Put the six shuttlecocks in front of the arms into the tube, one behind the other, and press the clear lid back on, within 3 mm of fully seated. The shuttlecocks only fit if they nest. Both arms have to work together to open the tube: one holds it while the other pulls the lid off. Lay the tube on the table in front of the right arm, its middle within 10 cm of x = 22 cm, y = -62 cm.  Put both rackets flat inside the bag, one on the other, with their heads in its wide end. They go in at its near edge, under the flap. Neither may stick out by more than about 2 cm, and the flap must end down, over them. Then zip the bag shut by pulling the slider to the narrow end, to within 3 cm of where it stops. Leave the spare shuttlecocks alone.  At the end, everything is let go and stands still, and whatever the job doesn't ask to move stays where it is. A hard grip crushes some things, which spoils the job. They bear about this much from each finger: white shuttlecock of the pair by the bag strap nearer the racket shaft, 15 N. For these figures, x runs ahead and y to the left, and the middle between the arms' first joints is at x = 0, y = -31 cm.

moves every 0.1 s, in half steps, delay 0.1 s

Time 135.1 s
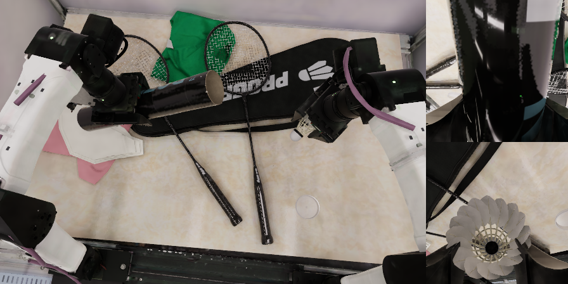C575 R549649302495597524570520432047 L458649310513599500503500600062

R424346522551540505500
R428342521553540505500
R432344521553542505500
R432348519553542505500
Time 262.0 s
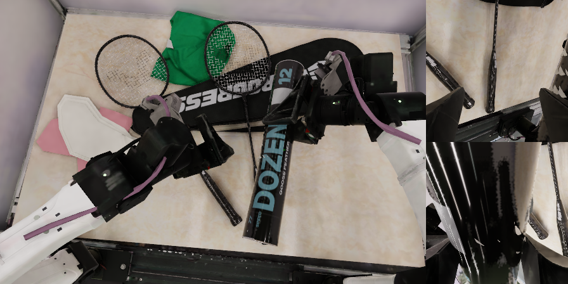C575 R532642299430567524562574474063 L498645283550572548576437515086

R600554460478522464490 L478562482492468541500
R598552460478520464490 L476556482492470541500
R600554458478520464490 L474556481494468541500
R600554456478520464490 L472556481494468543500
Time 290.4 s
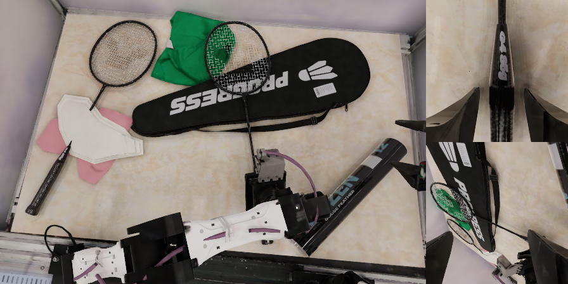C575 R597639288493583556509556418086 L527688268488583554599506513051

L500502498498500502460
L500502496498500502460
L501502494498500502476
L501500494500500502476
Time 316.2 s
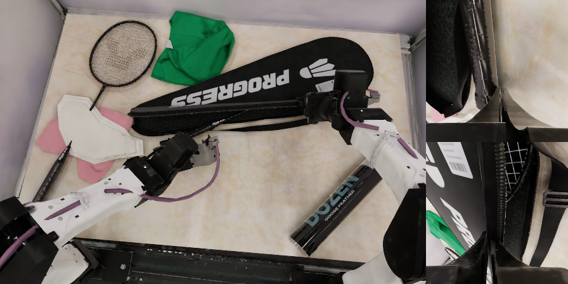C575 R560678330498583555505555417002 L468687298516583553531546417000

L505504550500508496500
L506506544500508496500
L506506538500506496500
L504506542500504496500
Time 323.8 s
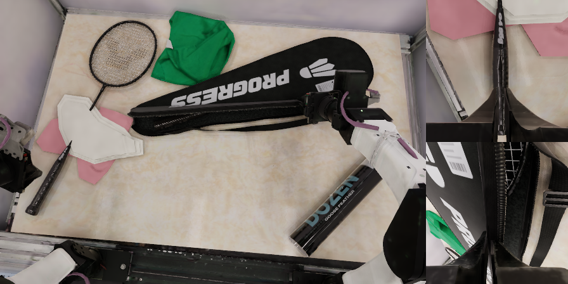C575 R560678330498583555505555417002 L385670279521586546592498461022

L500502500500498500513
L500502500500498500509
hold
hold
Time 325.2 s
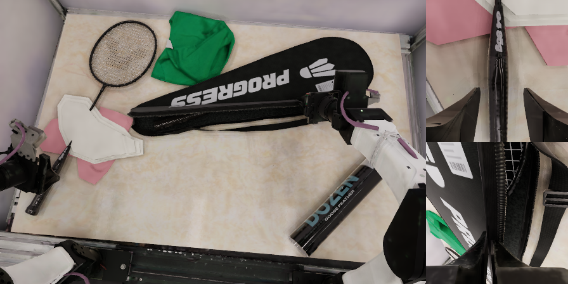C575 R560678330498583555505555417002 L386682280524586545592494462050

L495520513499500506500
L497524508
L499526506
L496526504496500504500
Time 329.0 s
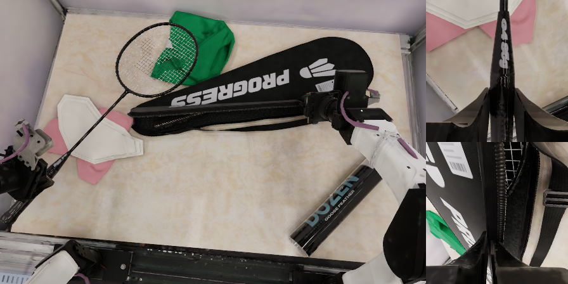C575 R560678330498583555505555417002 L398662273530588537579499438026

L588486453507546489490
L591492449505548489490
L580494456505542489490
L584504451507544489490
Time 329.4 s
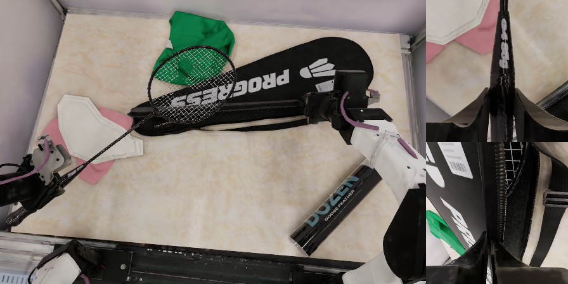C575 R560678330498583555505555417002 L408661268537588531564501423026

L583514449507544487490
L580520452505540487490
L580530458505538487490
L575540464505534487490
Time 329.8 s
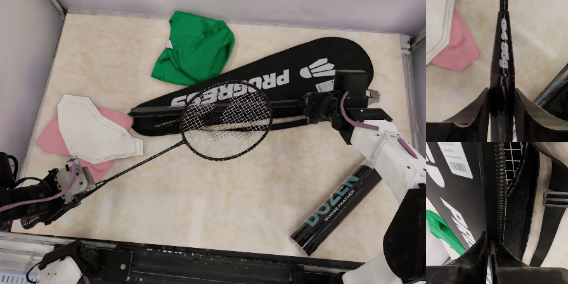C575 R560678330498583555505555417002 L417664261542587524547501412026

L577552468505534487490
L571554489507524489490
L563550510509512489490
L553542523509502489490
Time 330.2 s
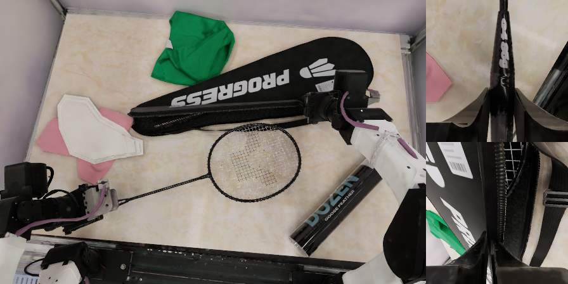C575 R560678330498583555505555417002 L427673254547587513529498404026

L537526526509496489490
L529518529509492491490
L527516527507492491490
L526520521503494494490
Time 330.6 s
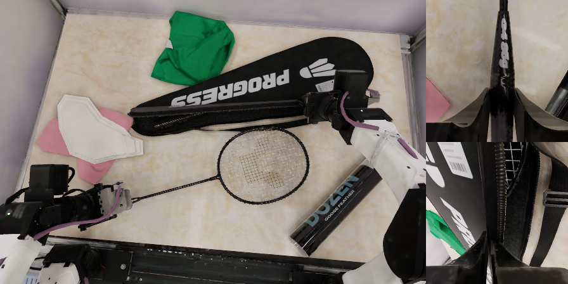C575 R560678330498583555505555417002 L432679257549586514528500404026

L524518518503494494490
L518514518504494496490
L516512518506494495490
L514512517504496496490
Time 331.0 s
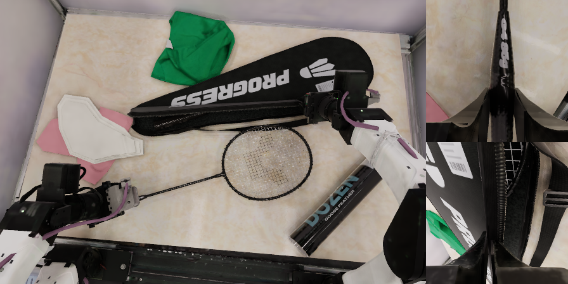C575 R560678330498583555505555417002 L435682258550586515529500404026

L514514515504496496490
L511512513
L509506511
L507500511
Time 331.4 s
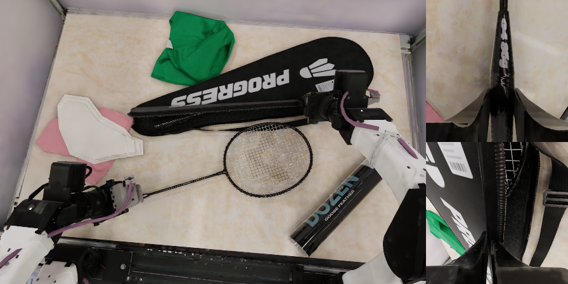C575 R560678330498583555505555417002 L437684259550585515530499405026

L505498510
L505498506
L504498504
L504498504
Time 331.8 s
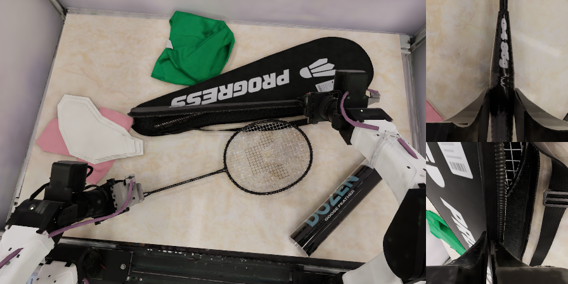C575 R560678330498583555505555417002 L437684260550585516531500405026

L504498504
L504498504
L504498502
L504498502
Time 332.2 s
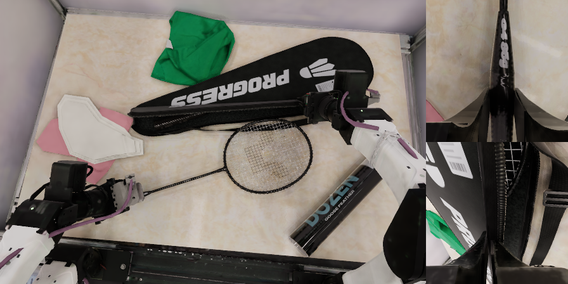C575 R560678330498583555505555417002 L437684260550585517531501405026

hold
L502498500
hold
hold
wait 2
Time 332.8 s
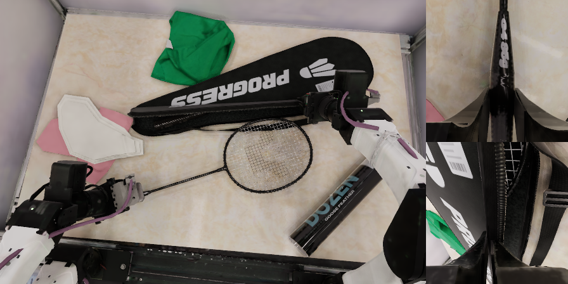C575 R560678330498583555505555417002 L437684260550585517531501405026

hold
hold
hold
hold
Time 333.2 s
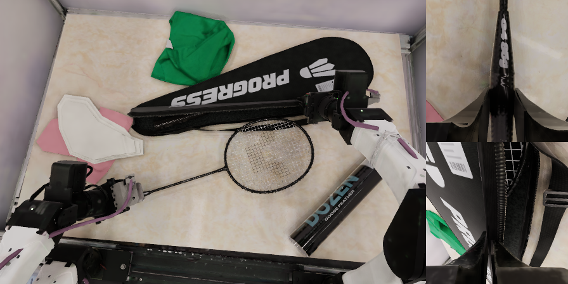C575 R560678330498583555505555417002 L438684260551584517531501405026

hold
L507498511500498502490
L513496525500496504490
L518494538500492504490
L517490553501488506490
L515484569505484508490
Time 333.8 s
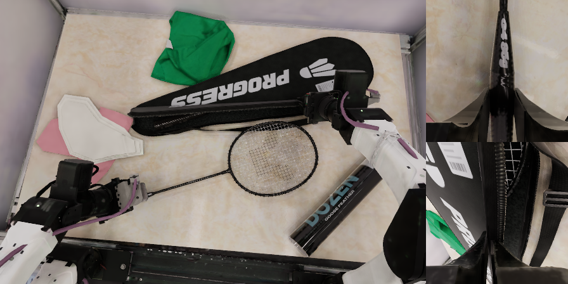C575 R560678330498583555505555417002 L440685260552585513529497404026

L514480577509482509490
L514482577511482509490
L514486575509482509490
L516486575509484507490
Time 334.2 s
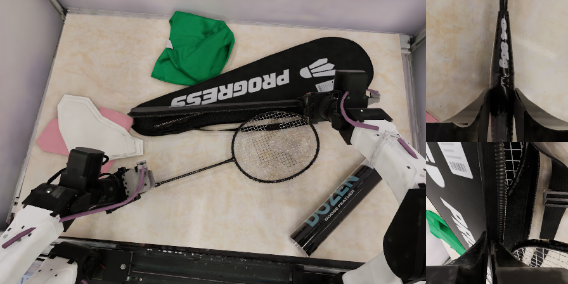C575 R560678330498583555505555417002 L444684266550585514533497406026

L516488577511484507490
L518488577511486505490
L520488576513486505490
L522488576511486505490
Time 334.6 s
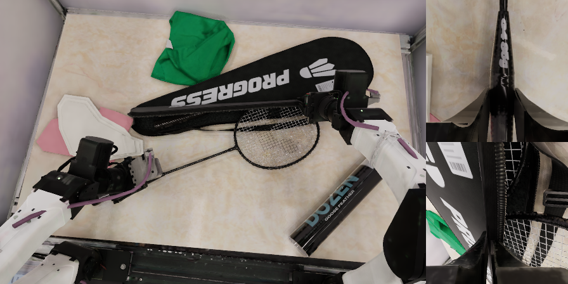C575 R560678330498583555505555417002 L447684272549586515536496407026

L524488576513488505490
L524488576513488505490
L524490574513488505490
L526490574511488507490
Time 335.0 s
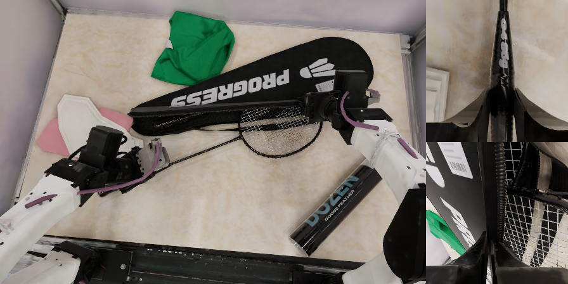C575 R560678330498583555505555417002 L451685278548586516538496408026

L526490574511486507490
L530490575511486505490
L532490575513486505490
L540490576513486505490
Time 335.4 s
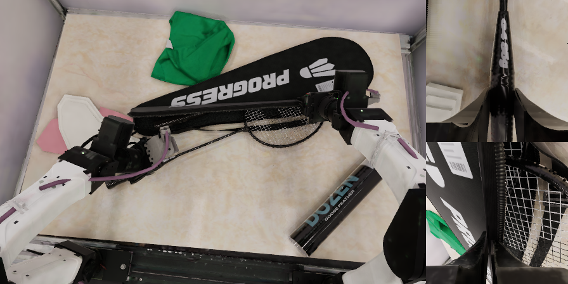C575 R560678330498583555505555417002 L455685284547586517540496408026

L546492578513486505490
L552492579511484505490
L552492577511484507490
L555492571511482507490
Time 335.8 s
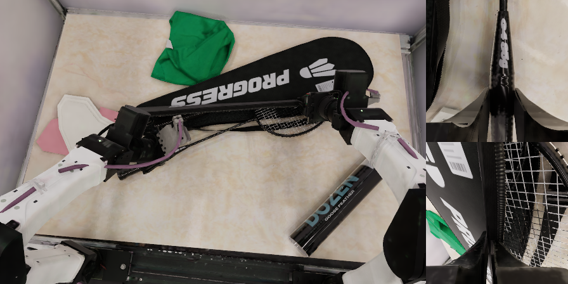C575 R560678330498583555505555417002 L463686291547587518541496409026

L557492565511482507490
L558494558511482507490
L560494556511482507490
L560494554511482507490
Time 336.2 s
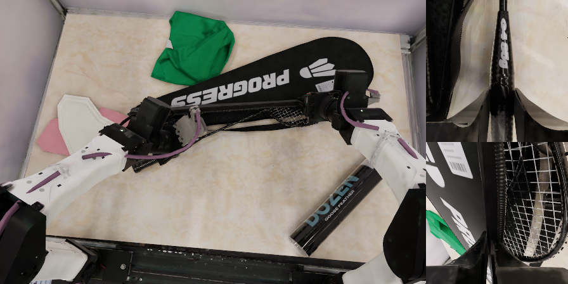C575 R560678330498583555505555417002 L473686296546587519543497410026

L560496552509482505490
L557496549509482505490
L553496545509482505490
L548498541509484505490
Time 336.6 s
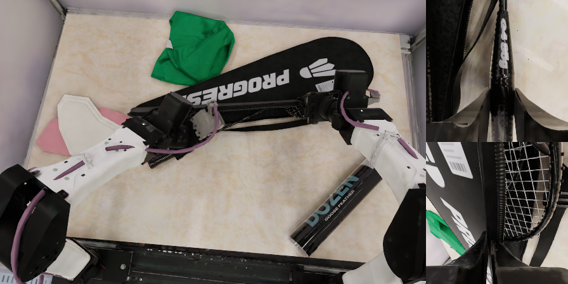C575 R560678330498583555505555417002 L482686300545587520545497411026

L542498538509484505490
L532498535509486505490
L525498534509486505490
L521500532509488505490
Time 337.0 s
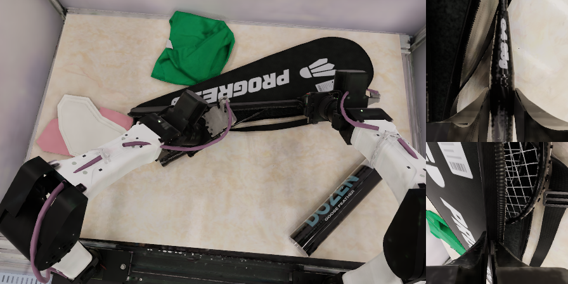C575 R560678330498583555505555417002 L489687302544587521547497412026

L519500530511488505490
L517500530511488505490
L517500528511488505490
L519502532511488505490
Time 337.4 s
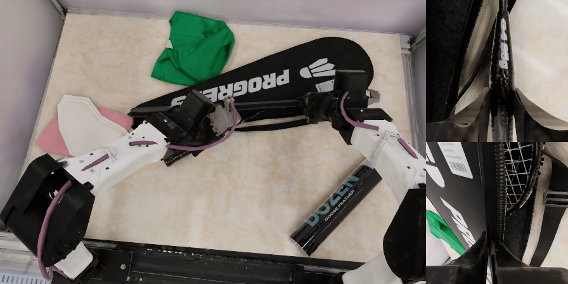C575 R560678330498583555505555417002 L492687302544587521548497412026

L517500532511490505490
L511500531511490505490
L505498528509490505490
L501496528509490505490
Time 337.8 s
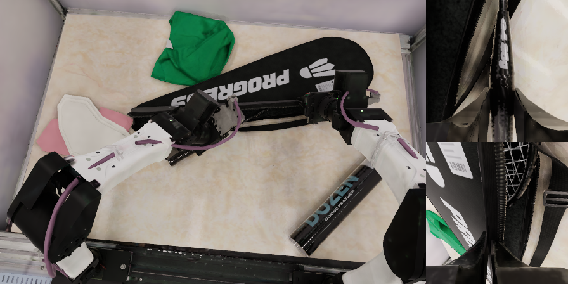C575 R560678330498583555505555417002 L494688303544587522548497413026

L501496528511490505490
L501496526511490505490
L500496524509492505490
L500496518506494503490
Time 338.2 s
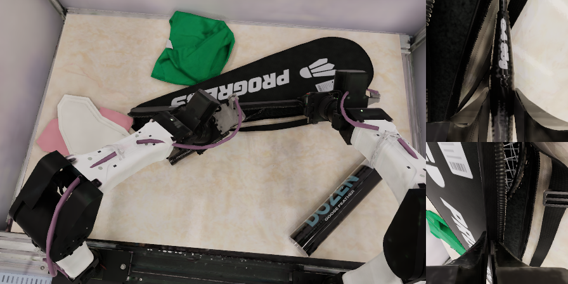C575 R560678330498583555505555417002 L494688304542587524550499413026

L499498514504494502490
L499496508
L499496506
L499496506
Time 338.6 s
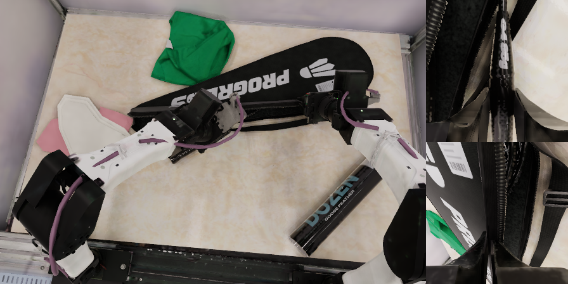C575 R560678330498583555505555417002 L495688305541587525551501414026

L499496506
L498496504
L500496504
L500496504
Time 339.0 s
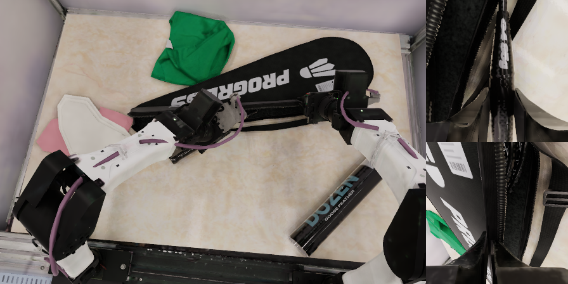C575 R560678330498583555505555417002 L495688305541587526551501414026

hold
L500496504
L500498502
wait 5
L500498502502500500518
L500498502502500500518
L500498502502500500517
L499500494
L499502490496506500500
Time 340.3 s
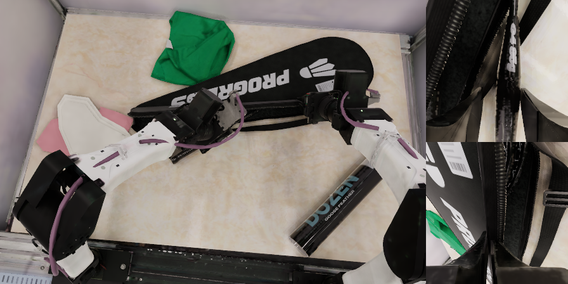C575 R560678330498583555505555417002 L495688307540587529554504416042

L499502488496508500500
L501502488496508500500
L499502488496506500500
L499502490496506500500
L499474488496506500500
L499446486
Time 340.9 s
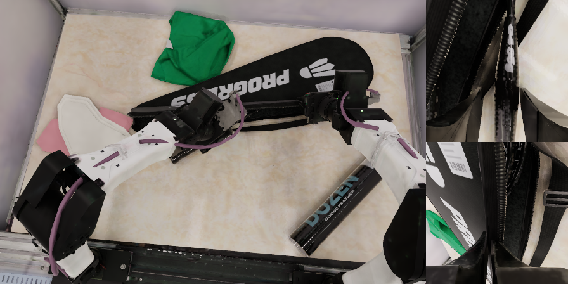C575 R560678330498583555505555417002 L495688307541587528553503415042

L489440475505504508500
L481438468515506511500
L467460455522508518500
L456490444523510526500
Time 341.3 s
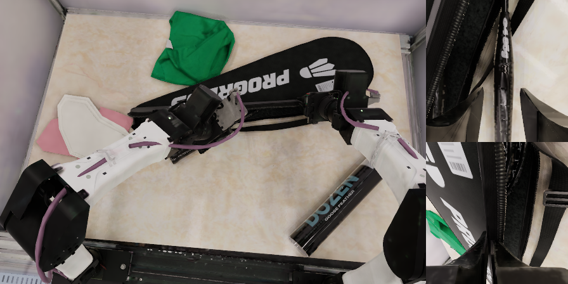C575 R560678330498583555505555417002 L494679304541586530551505414042

L450514445521510530500
L449518453525508530500
L450512463529506527500
L454502466533506525500
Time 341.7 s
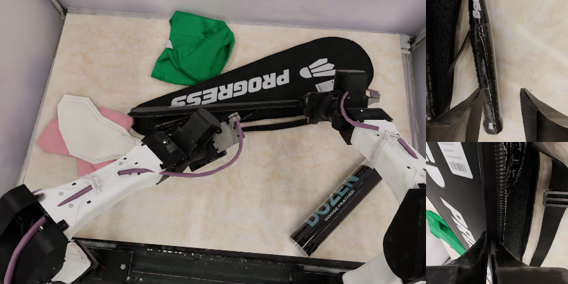C575 R560678330498583555505555417002 L488680294533589532543516411042

L461496474534506521500
L464496482532506519500
L469500487528504517500
L478498498522500514500
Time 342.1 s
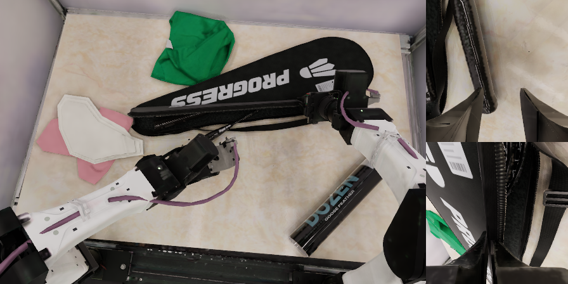C575 R560678330498583555505555417002 L482680287527587540536530411042

L482500500519500512500
L482500498517498510500
L479502494517500510500
L479500492517500508500
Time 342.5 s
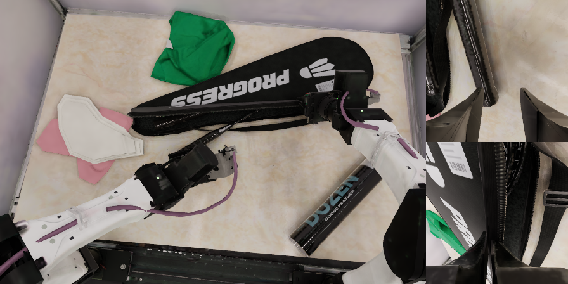C575 R560678330498583555505555417002 L480681285523586545532536413042

L481498494517500508500
L481498494517500508500
L486498497515498509500
L488500501513498507500
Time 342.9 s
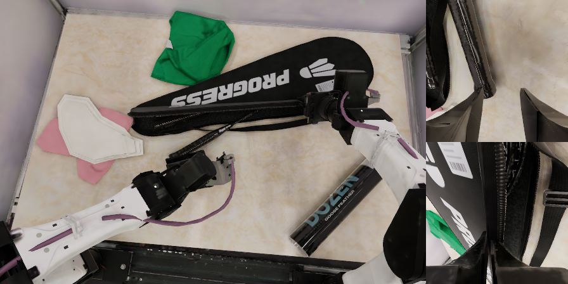C575 R560678330498583555505555417002 L478681283522585548529541414042

L490500505511496505500
L490502505508496503500
L490502505508496503500
L490502505508496503500
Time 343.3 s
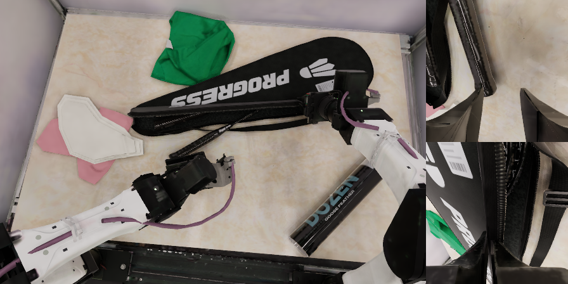C575 R560678330498583555505555417002 L478680283521584549529543414042

L492502503506496503500
L498498502506498501500
L500496504
hold
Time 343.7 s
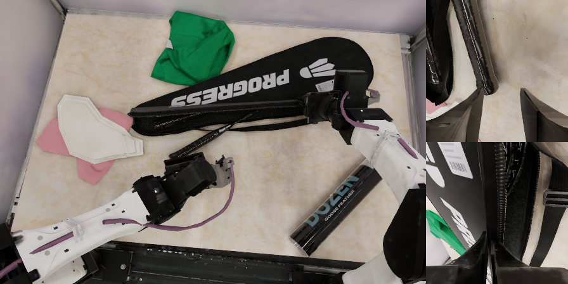C575 R560678330498583555505555417002 L477681283519583552529546416042

hold
hold
hold
hold
L498502498498500500460
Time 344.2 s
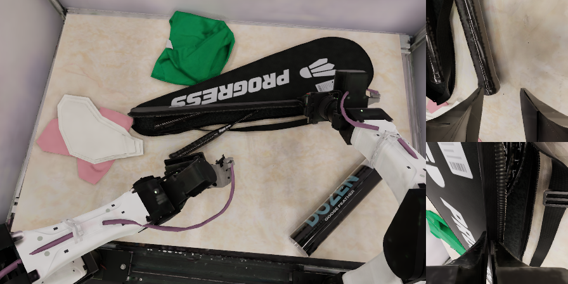C575 R560678330498583555505555417002 L477680284519583553529547416042

L500502498498500500460
L500502498498500500471
hold
hold
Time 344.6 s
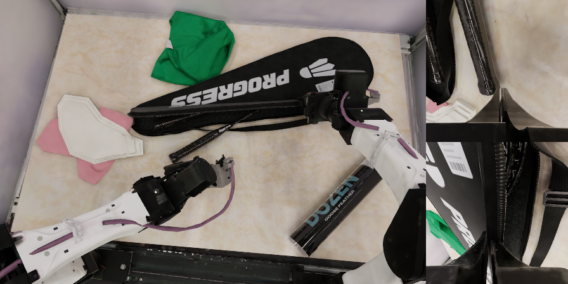C575 R560678330498583555505555417002 L477680284519583553529547416000

hold
L498518498
L498536496
L493546507
L492550519
L488538541
L484524560
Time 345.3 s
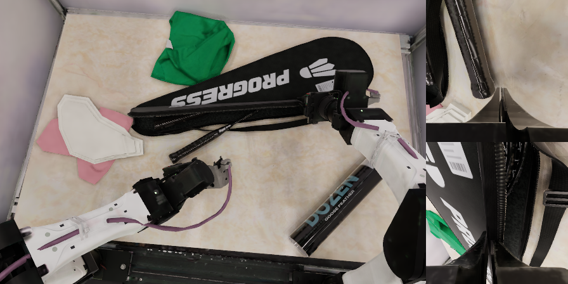C575 R560678330498583555505555417002 L475685284519583553530546416000

L481514568
L483510572500506500500
L489506573500508498500
L494502577500508498500
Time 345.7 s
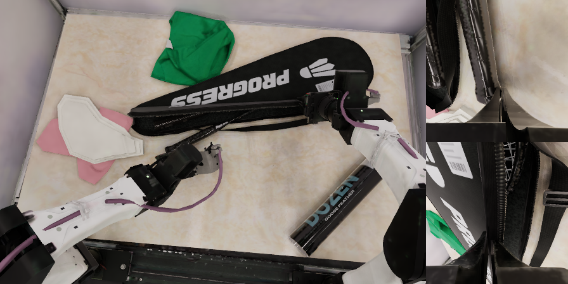C575 R560678330498583555505555417002 L469687293517583552532546417000

L498498577502510498500
L501500570502510498500
L507502550502510498500
L508502543502508498500
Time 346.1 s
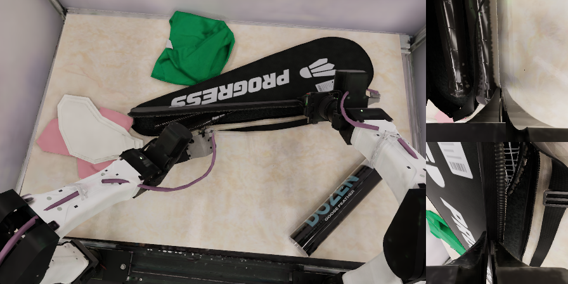C575 R560678330498583555505555417002 L466687302517583553532546417000

L508502541500508498500
L508502543502506498500
L508502537
L507504531
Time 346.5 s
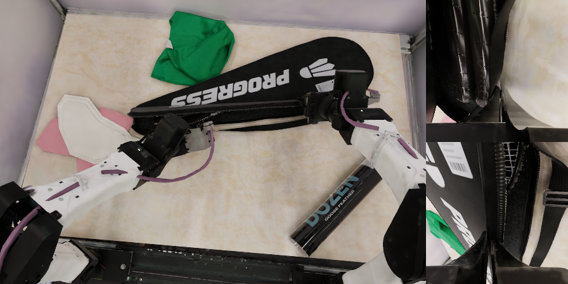C575 R560678330498583555505555417002 L465687306517583552531546417000

L507502531500506498500
L506502536
L506500536
L505502534
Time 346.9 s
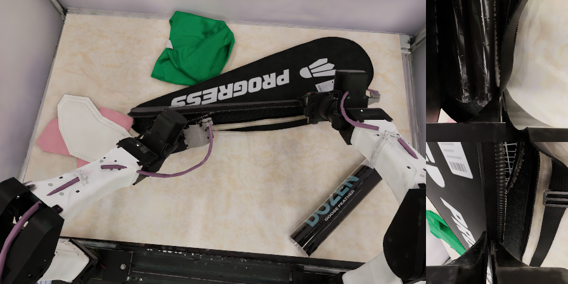C575 R560678330498583555505555417002 L464687309518583552530546416000

L507504525
L508506519
L508506515
L507506513
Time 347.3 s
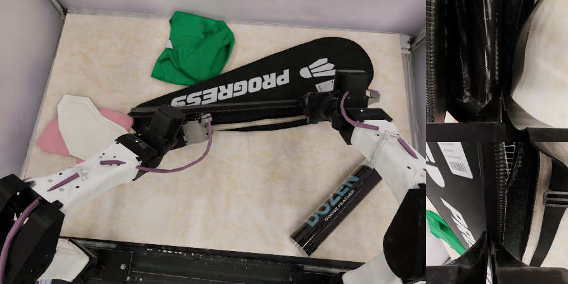C575 R560678330498583555505555417002 L464686311518583553530546417000

L507506513
L507506513
L507506511
L505504508
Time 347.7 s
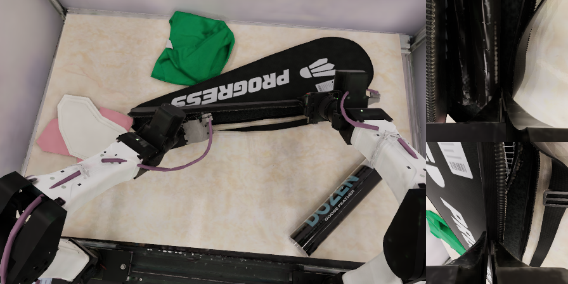C575 R560678330498583555505555417002 L465687312519583552529546416000

L502500504
hold
hold
hold
